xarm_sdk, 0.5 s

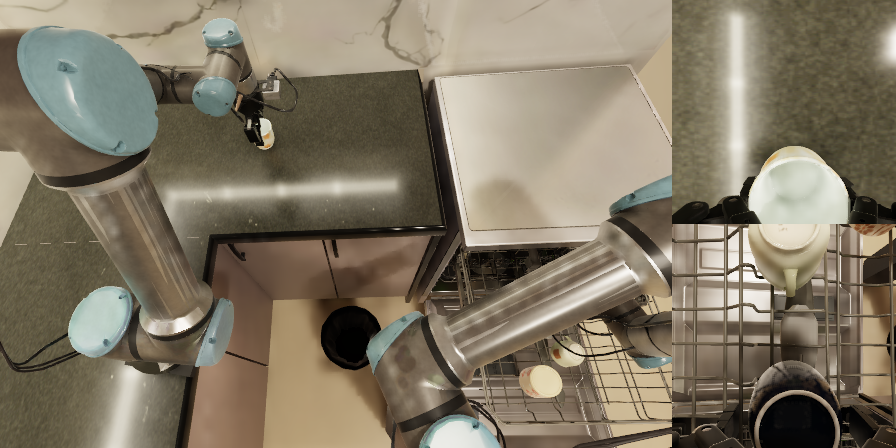R 471 -615 578, -8 13 -99, -33 93 15, 88. L 577 319 899, 0 0 -100, -94 -34 0, 66. Camera 33 -155 1662, 40 21 -89, 33 -94 -7
right.set_servo_cartesian([470.7, -615.5, 577.8, 171.3, -1.5, -160.1])
right.set_gripper_position(850)
left.set_servo_cartesian([577.4, 319.0, 899.3, -179.8, 0.1, -70.2])
left.set_gripper_position(640)

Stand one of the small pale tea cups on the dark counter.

right.set_servo_cartesian([470.4, -613.9, 570.0, 171.4, -1.6, -160.0])
left.set_servo_cartesian([577.4, 319.0, 899.3, -179.8, 0.2, -70.3])
left.set_gripper_position(248)
